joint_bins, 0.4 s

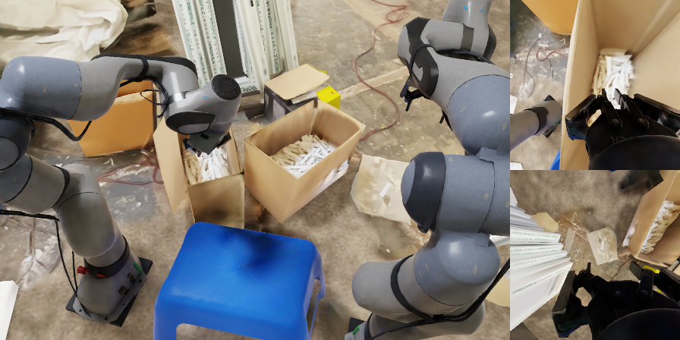R joints 1 -11 2 -115 0 104 16, 500 -365 392, 0 0 -100, 24 97 0, 87. L joints -45 -27 4 -151 26 117 86, 325 213 253, 19 33 -92, 65 -75 -13, 26. Camera -432 -172 1184, 61 18 -77, 28 -96 0

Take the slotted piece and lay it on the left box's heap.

128 128 128 128 128 128 128 254 125 118 125 164 122 83 141 190
